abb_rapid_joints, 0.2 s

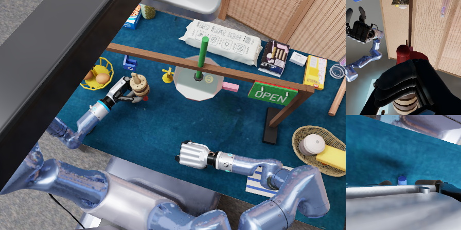R joints 45 -80 3 -75 -154 61 1, 245 -113 52, 9 6 -99, -30 95 4, 40, tips -23 76 135, -29 134 134, -29 83 76, -47 87 73, -63 88 64. L joints -38 -103 12 -74 64 86 -60, 390 135 130, 9 -96 28, 99 10 2, 19, tips 32 88 131, 37 127 130, 36 85 76, 53 87 71, 70 91 66. Camera 21 -129 1083, 32 13 -94, 36 -93 0
T_ROB_R: MoveAbsJ [44.8,-80.0,3.0,-74.7,-154.4,61.3,0.8], vmax, fine, tool0;
T_ROB_R: g_MoveTo 40.0;
T_ROB_R: Set_thumb [-23.2,75.8,134.9];
T_ROB_R: Set_index [-28.7,133.9,134.5];
T_ROB_R: Set_middle [-29.3,83.3,76.2];
T_ROB_R: Set_ring [-47.1,86.6,73.0];
T_ROB_R: Set_little [-63.5,88.0,64.1];
T_ROB_L: MoveAbsJ [-37.6,-102.7,12.2,-74.3,64.4,85.9,-59.6], vmax, fine, tool0;
T_ROB_L: g_MoveTo 18.7;
T_ROB_L: Set_thumb [31.6,88.5,131.4];
T_ROB_L: Set_index [37.2,127.2,130.2];
T_ROB_L: Set_middle [35.9,84.7,76.5];
T_ROB_L: Set_ring [52.9,86.7,71.2];
T_ROB_L: Set_little [70.5,91.1,65.5];

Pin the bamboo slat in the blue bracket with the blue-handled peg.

T_ROB_R: MoveAbsJ [44.8,-80.8,2.7,-73.2,-155.5,61.9,-0.5], vmax, fine, tool0;
T_ROB_R: g_MoveTo 39.5;
T_ROB_L: g_MoveTo 0.4;
T_ROB_L: Set_thumb [31.7,87.7,131.8];
